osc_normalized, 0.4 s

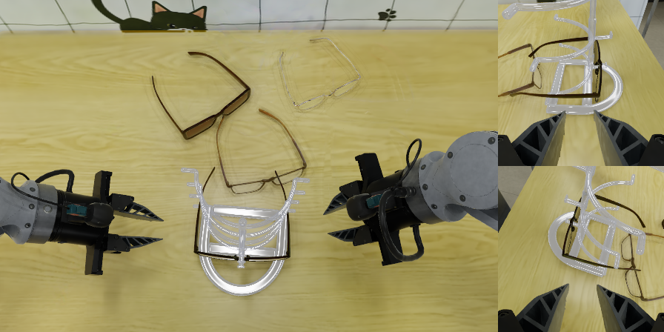R 257 -127 147, -2 57 -82, 98 19 11, 25. L 255 130 101, 2 -79 -61, -100 1 -5, 26. Camera 99 -10 849, 32 0 -95, 0 -100 0

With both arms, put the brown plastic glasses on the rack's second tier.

[0.298, 0.060, -0.019, -0.177, -0.059, 0.143, 0.38, 0.189, 0.013, -0.047, -0.003, 0.010, 0.159, 0.37]
